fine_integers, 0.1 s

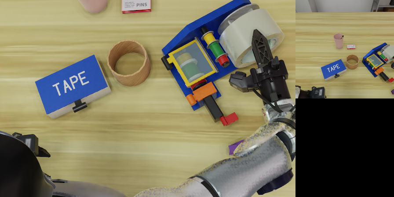R 365 -281 113, 97 26 5, 8 -14 -99, 20. L 114 119 85, -5 -57 -82, 96 20 -20, 40. Camera 1 -204 877, 30 15 -94, 6 -99 -14
36524,-28150,11323,-13779,8965,-11506,1950,11379,11855,8520,16487,21608,-7237,3952

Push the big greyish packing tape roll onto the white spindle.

37335,-27776,11425,-13774,8969,-11535,0,11384,11844,8523,16483,21604,-7233,4004
